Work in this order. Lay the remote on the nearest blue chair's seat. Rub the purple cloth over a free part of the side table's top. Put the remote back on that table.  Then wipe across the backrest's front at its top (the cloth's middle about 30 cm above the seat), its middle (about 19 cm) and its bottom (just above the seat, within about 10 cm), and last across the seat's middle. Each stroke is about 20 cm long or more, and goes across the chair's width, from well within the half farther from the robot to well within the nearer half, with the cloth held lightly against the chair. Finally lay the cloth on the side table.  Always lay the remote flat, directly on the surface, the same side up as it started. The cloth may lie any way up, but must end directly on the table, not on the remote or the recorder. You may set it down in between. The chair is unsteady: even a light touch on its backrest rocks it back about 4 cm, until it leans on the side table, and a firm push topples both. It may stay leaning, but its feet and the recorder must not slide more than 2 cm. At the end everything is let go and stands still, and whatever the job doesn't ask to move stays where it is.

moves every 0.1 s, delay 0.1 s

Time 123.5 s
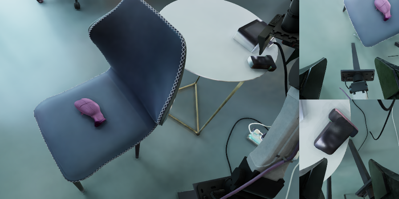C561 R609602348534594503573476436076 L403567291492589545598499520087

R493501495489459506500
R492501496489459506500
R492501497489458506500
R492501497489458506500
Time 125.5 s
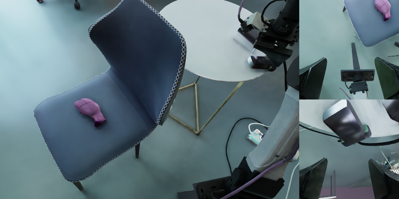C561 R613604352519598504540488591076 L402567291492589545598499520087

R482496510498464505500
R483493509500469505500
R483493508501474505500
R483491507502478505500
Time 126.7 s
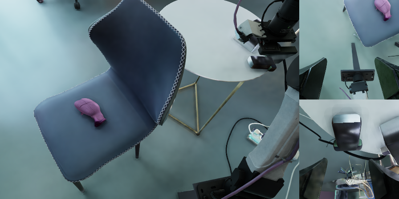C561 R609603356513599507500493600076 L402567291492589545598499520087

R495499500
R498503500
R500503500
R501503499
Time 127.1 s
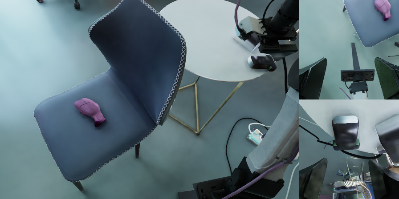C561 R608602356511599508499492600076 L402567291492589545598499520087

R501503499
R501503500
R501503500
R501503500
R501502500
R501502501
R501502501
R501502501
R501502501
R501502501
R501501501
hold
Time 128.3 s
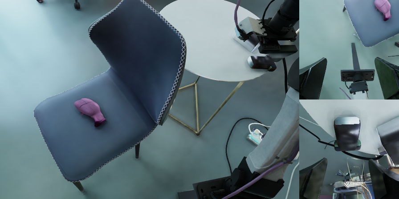C561 R608602356511599507499493600076 L402567291492589545598499520087

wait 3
R501511500497499501500
R500522500494499503500
R500532500492499503500
R500537499492499503500
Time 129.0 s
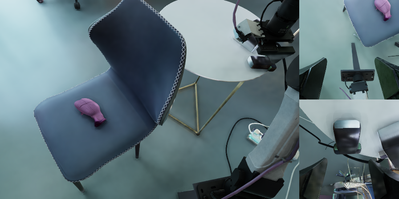C561 R608608356510600502499498600076 L402567291492589545598499520087

R499530498495499503500
R499526498498499502500
R500518500
R501512502
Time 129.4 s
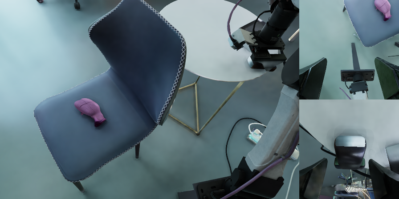C561 R607616354508600496499504600076 L402567291492589545598499520087

R501505503
R500504502
R500504501
R500504500
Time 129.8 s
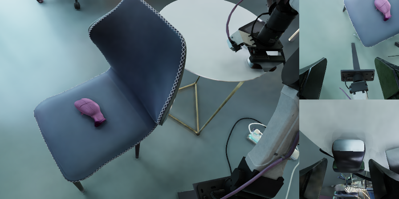C561 R608616355508600498499503600076 L402567291492589545598499520087

R499503500
hold
R499498501
R500496501
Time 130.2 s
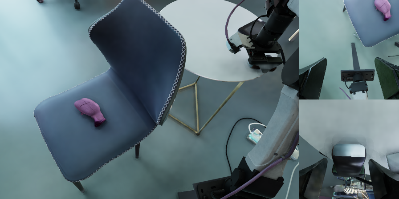C561 R607618355508600497498503600076 L402567291492589545598499520087

R499496500
R500496500
R500496500
R500496500
R500496500
R500496500
R500496500
R500496500
R500497500
R500497500
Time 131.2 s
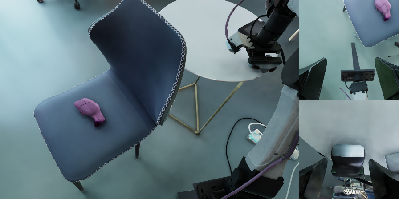C561 R607618356507600498498502600076 L402567291492589545598499520087

R500498500
hold
hold
hold
R500500499499501500460
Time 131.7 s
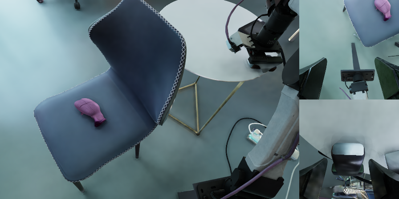C561 R607617356507600498498502600076 L402567291492589545598499520087

R500500500499500500460
R500500500499500500460
R501500499499500500460
R501500499499500500460
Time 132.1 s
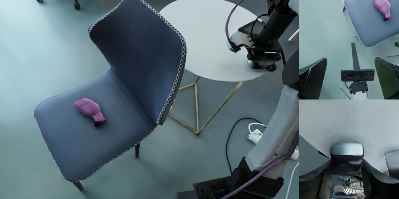C561 R607617356507600499498501600047 L402567291492589545598499520087

R500501499499500500460
R500494499
R500489499500500500490
R501482500502500499490
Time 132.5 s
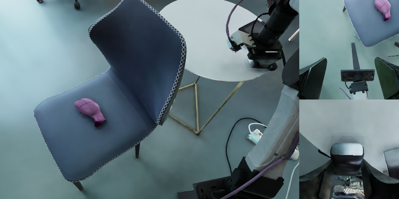C561 R607615356508600500498500600047 L402567291492589545598499520087

R500479499504500498490
R500465499508500496490
R501449500513500495490
R502442499515501494490
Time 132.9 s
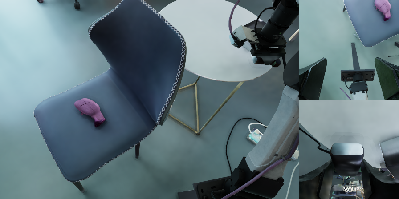C561 R607608356509599505498495600047 L402567291492589545598499520087

R503443499515501493490
R502457499511501494490
R502471499508501495490
R502485500505501496490
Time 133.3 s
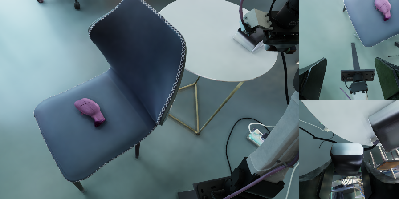C561 R607593356512598518497482598047 L402567291492589545598499520087

R502491501503501497490
R502494501503501497490
R502495501502501497490
R502495501502501497490
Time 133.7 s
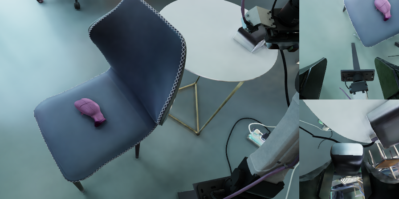C561 R607592356512597519497481598047 L402567291492589545598499520087

R502495501502501497490
R503495501502501497490
R503496501502501497490
R503499502
R502501502
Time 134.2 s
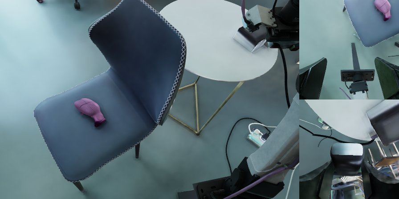C561 R607590355514597519498481598047 L402567291492589545598499520087

R501502503
R501502503
R501502502
R500501502
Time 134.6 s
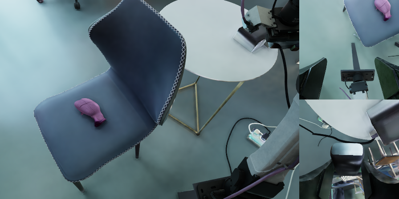C561 R608591356515597520498480598047 L402567291492589545598499520087

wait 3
R491499496500500502490
R481497492500501504490
R460492481501502509490
R442485471502503512490
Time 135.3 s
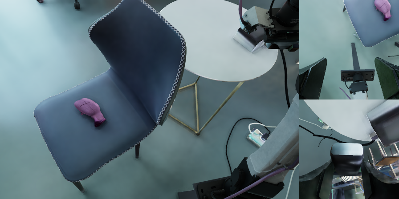C561 R604591354514597519498481598047 L402567291492589545598499520087

R428478466505506514490
R419476467507509516490
R418479465506513517490
R419482464505515517490
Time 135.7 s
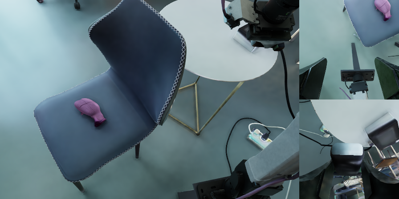C561 R580581346506595529504471596047 L402567291492589545598499520087

R422484460504518518490
R425483457504519519490
R429482452503520521490
R432482449503521522490
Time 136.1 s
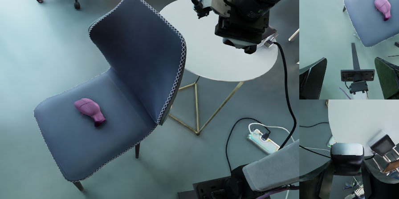C561 R555574335495592538519464591047 L402567291492589545598499520087

R433487447500519522490
R433491448499518522490
R431504456496512519490
R430514464495507516490
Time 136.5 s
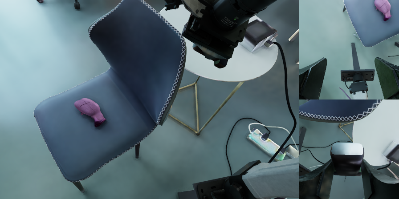C561 R531570317480589540535468588047 L402567291492589545598499520087

R429528480495499509490
R428537491496492504490
R431551504497486498490
R433563510498481493490
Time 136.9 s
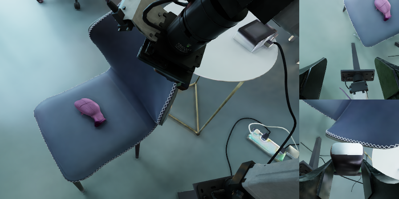C561 R510579308473591532527475593047 L402567291492589545598499520087

R441571514499476490490
R446573515500472489490
R454576515500469489490
R458580513499467489490
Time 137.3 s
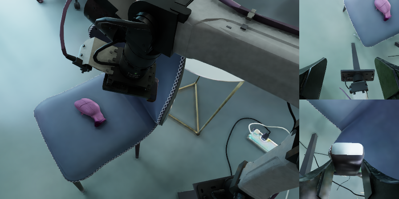C561 R494602310479595523502477597047 L402567291492589545598499520087

R464584508498465489490
R467586503497464489490
R473586498496465490490
R476585494495466491490
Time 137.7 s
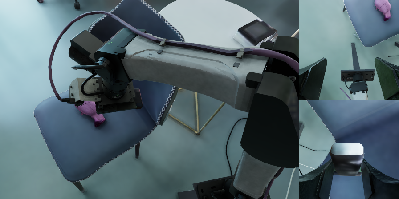C561 R486627312487598516469480593047 L402567291492589545598499520087

R482577492495470493490
R486569491494473495490
R491561490494477496490
R493557489494479496490
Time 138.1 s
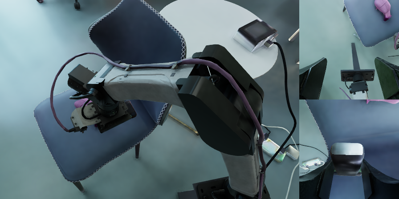C561 R482647311491599512445486582047 L402567291492589545598499520087

R497557487494481496490
R499558485493483496490
R502549486493487497490
R502540488494490497490
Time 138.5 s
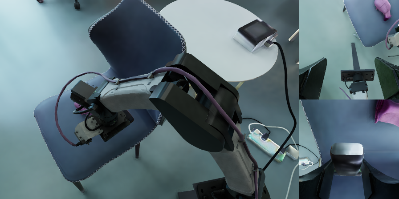C561 R481660309493599509434488574047 L402567291492589545598499520087

R502528490494493498490
R502523491494495499490
R504528490494496498490
R505536489494497498490
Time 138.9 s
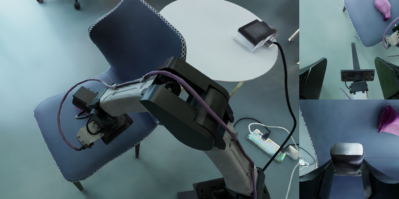C561 R480663309492599510431487572047 L402567291492589545598499520087

R507540489494497497490
R509538488493497497490
R508533488494497497490
R506530489494497498490
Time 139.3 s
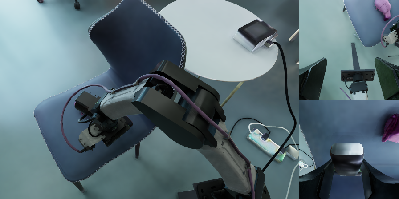C561 R480670309492599509431488572047 L402567291492589545598499520087

R506526489494497498490
R508523489494497497490
R508519488494497497490
R509518488494497497490
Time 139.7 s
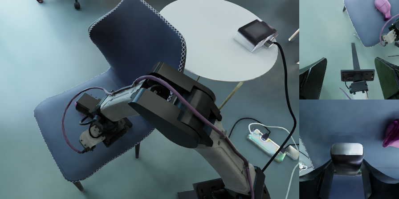C561 R479672309491599510431487571047 L402567291492589545598499520087

R509518488494497497490
R510518488493497497490
R509515489494498497490
R506510492496499498490
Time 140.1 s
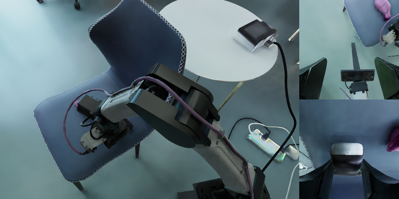C561 R481676307493600506430491571047 L402567291492589545598499520087

R503504496
hold
hold
hold
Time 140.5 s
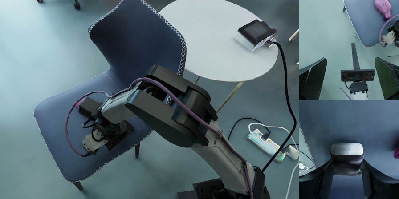C561 R481677307493600504429492570047 L402567291492589545598499520087

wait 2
R501502500
R501504500
R501504500
R500502501
R500502501500500500532
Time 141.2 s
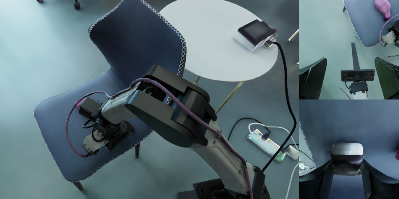C561 R482677306494600504429493570047 L402567291492589545598499520087

R500501501500500500532
R500501501500500500528
hold
R499499501
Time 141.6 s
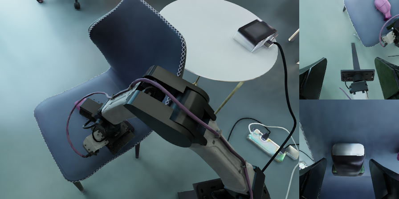C561 R482678306494600504429493570078 L402567291492589545598499520087

R498499501
R499499501
R498489502
R497478502
R497457502
R495436503
R490426506501506504500
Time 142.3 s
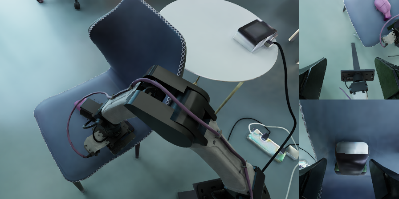C561 R484674305497600502429497570078 L402567291492589545598499520087

R486426508501511507500
R487440508498520508500
R490453506495528507500
R489462508494534508500
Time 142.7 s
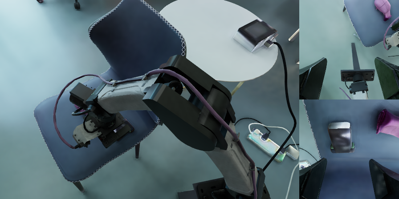C561 R478658308490599503438491578078 L402567291492589545598499520087

R487464509493537510500
R484469509493538511505
R482473509493539511505
R479478512493539510500
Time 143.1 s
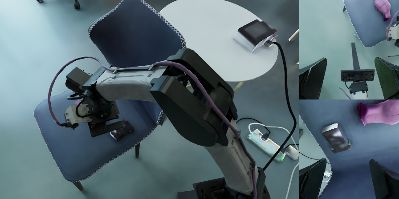C561 R473652311482598503468491594082 L402567291492589545598499520087

R478484513493540510500
R478494514492540509500
R479502513492540508500
R476505516492540509500
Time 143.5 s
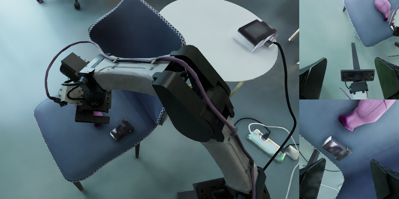C561 R467650315475597506504495600082 L402567291492589545598499520087

R472504518494540510500
R470503521494540511500
R468502523495540512500
R470501523496536512505
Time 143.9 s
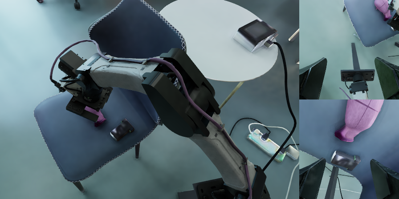C561 R460654318472596508538503592082 L402567291492589545598499520087

R473500522497532511505
R478498520499525509500
R481496518500520508500
R487494516502514506500
